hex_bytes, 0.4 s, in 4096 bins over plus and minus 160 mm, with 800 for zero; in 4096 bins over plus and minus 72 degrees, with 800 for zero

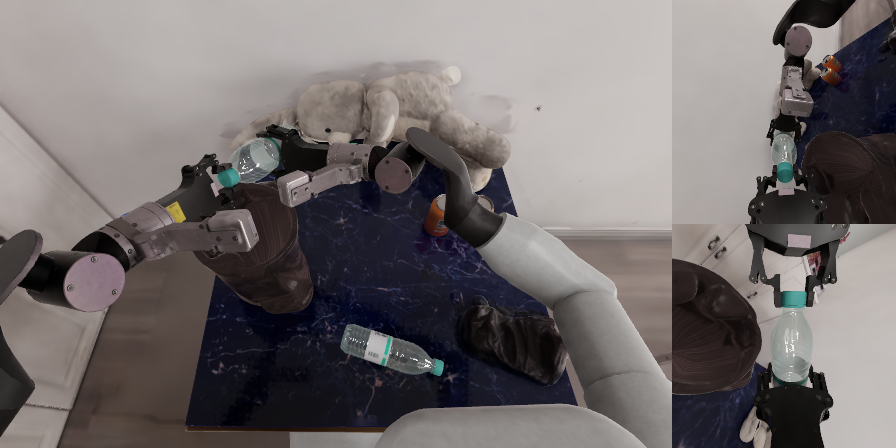R -125 492 459, -89 27 36, -7 -88 47, 62. L -176 442 357, 38 40 83, 22 83 -51, 30. Camera 823, 0 85 53, 100 0 0

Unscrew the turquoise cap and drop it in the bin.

7F28008027FF801800B3B7FD8097F87FB7FE315FFF
